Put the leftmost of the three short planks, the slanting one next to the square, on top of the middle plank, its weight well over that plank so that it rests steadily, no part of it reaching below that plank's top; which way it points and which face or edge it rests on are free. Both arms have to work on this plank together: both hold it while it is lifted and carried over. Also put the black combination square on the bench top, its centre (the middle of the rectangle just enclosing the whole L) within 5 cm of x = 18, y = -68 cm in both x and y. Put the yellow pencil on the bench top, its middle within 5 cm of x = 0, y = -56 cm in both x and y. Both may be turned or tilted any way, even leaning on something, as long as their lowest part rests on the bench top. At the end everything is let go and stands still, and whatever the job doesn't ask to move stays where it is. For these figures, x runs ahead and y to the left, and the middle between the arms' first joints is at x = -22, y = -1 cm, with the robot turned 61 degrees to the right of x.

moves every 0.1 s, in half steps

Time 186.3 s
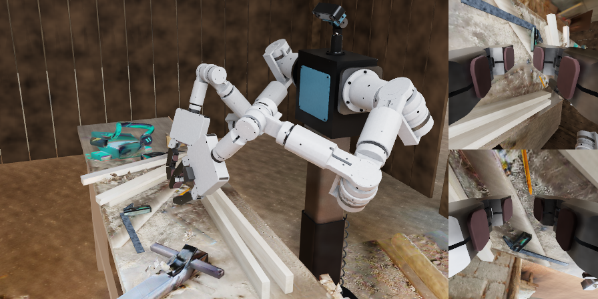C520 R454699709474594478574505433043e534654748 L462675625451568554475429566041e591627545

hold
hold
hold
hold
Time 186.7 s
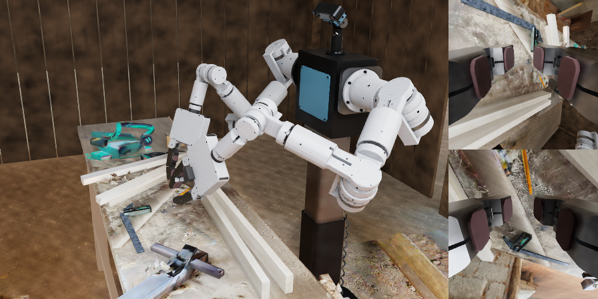C520 R454699709474594478574505433044e534654748 L462675625451568554475429566041e591627545

hold
hold
hold
hold
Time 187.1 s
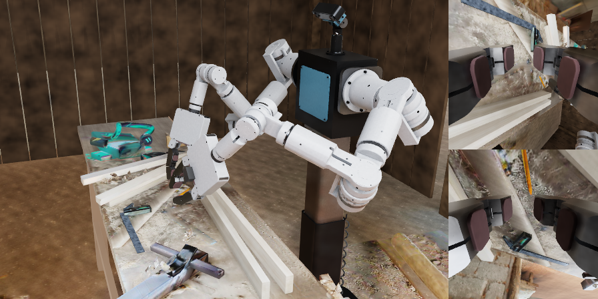C520 R454699709474594478574505433044e534654748 L462675625451568554475429566041e591627545

hold
hold
hold
hold
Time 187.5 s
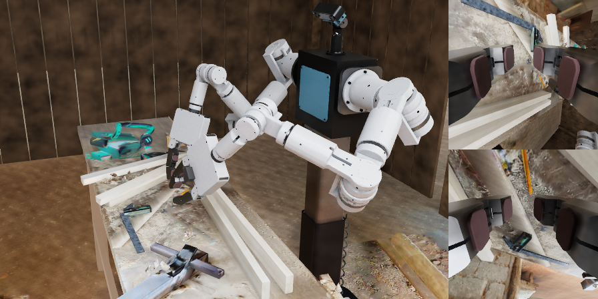C520 R454699709474594478574505433044e534654748 L462675625451568554475429566041e591627545

hold
hold
hold
hold
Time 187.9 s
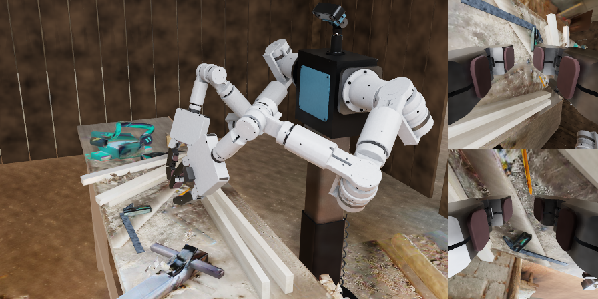C520 R454699709474594478574505433045e534654748 L462675625451568554475429566041e591627545

hold
hold
hold
hold
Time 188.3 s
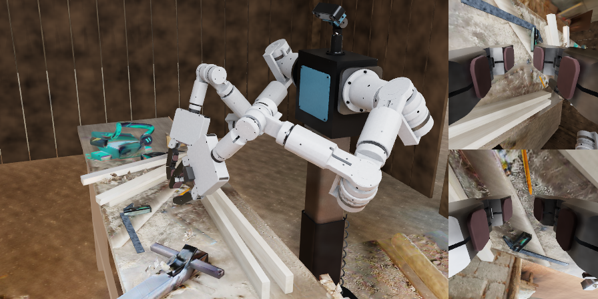C520 R454699709474594478574505433045e534654748 L462675625451568554475429566041e591627545

hold
hold
hold
hold
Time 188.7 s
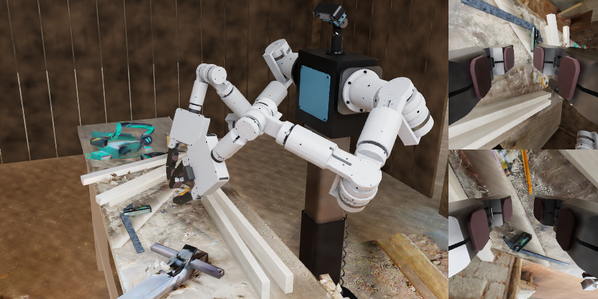C520 R454699709474594478574505433045e534654748 L462675625451568554475429566041e591627545

hold
hold
hold
hold
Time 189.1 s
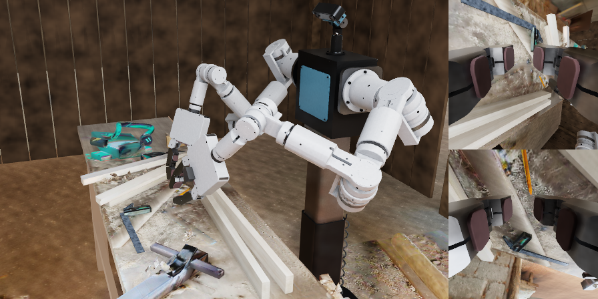C520 R454699709474594478574505433045e534654748 L462675625451568554475429566041e591627545

hold
hold
hold
hold
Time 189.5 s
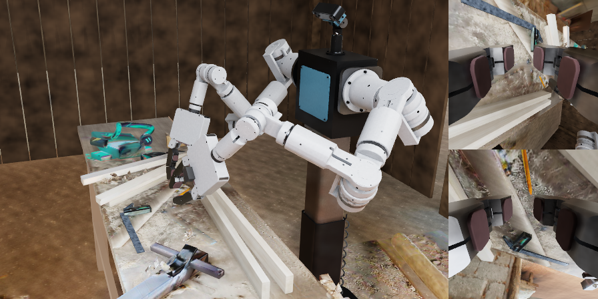C520 R454699709474594478574505433045e534654748 L462675625451568554475429566041e591627545

hold
R506516502505492493500
R511532504510484484500
R512538502510484484500
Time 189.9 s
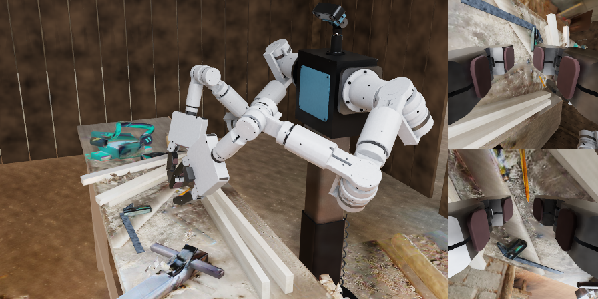C520 R456704709482596481579503439045e532652747 L462675625451568554475429566041e591627545

R512542502509484486500
R509544503508488490500
R506538502505492493500
R504530501502496494500
